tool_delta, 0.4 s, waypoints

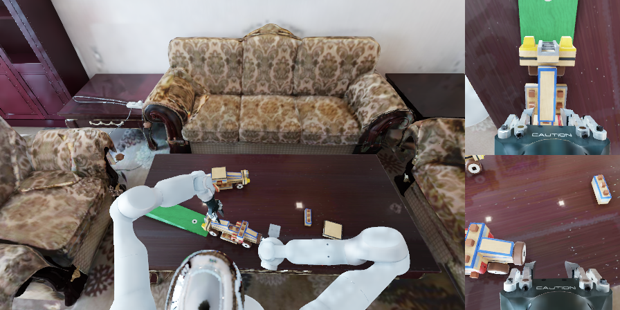R 159 1104 496, 14 86 48, 95 1 -30, 49. L -87 1118 634, 30 95 -12, 35 0 94, 43. Camera 1262, -2 71 70, 100 3 0

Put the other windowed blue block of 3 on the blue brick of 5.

R574628582503499494501 L500500500500500500501
